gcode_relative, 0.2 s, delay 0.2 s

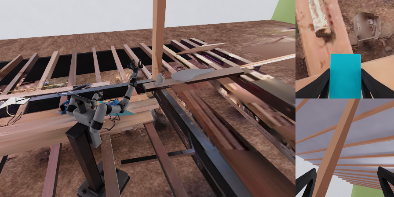R 686 -168 695, 57 15 81, -16 -94 28, 89. L 646 400 30, 49 26 -83, 47 -88 0, 42. Base. Camera -643 -937 1321, 73 35 -59, 44 -90 0

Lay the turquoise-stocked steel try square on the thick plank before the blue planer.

T2 G91 G1 X0.1 Y4.0 Z2.7 A-0.1 B0.2 C0.0 S0.0
